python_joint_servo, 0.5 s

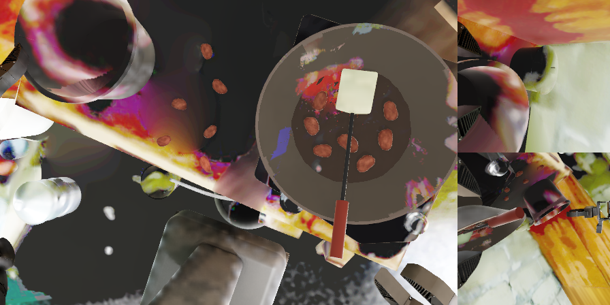R joints 4 -24 -33 -97 -22 -47 91, 358 -312 227, 45 89 -7, 50 -19 84, 65. L joints -12 32 38 -128 63 89 14, 495 434 218, 87 -2 -50, 3 -100 9, 60. Camera 495 -97 801, -8 14 -99, 32 -93 -16
right.servo_j([0.075, -0.427, -0.571, -1.688, -0.384, -0.818, 1.585])
right.gripper.move(0.065)
left.servo_j([-0.206, 0.567, 0.664, -2.241, 1.092, 1.558, 0.239])
left.gripper.move(0.060)

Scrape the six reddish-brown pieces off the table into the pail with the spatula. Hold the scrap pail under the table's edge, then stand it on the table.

right.servo_j([-0.081, -0.564, -0.327, -1.531, -0.486, -1.157, 1.670])
left.servo_j([-0.334, 0.644, 0.567, -2.012, 1.378, 1.546, 0.605])
